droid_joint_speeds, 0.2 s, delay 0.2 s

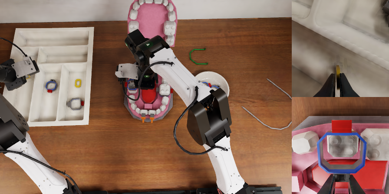R joints 32 136 124 -73 -6 -54, 400 26 94, 1 14 -99, 100 -7 0, 15. L joints 32 136 112 -49 19 97, 470 487 43, 38 -14 -92, -86 -41 -30, 7. Camera 32 30 906, 36 -2 -93, -3 -100 1

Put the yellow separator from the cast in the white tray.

[0.00, -0.02, 0.00, 0.01, 0.01, 0.01, 1.00, 0.00, 0.00, 0.00, -0.01, 0.00, 0.00, 0.80]
